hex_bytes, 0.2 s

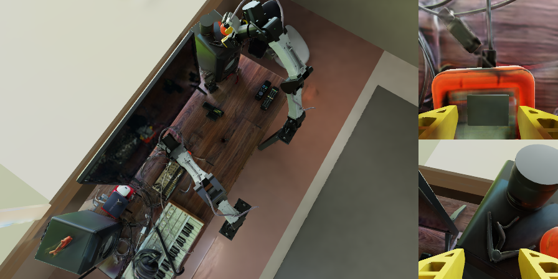R 77 880 666, -74 62 27, 32 -3 95, 42. L -199 1217 184, -28 95 15, 49 1 87, 46. Camera 1251, 0 98 20, 100 0 0

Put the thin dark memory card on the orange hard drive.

8008008008008008008E585880C7517D586D7F2826
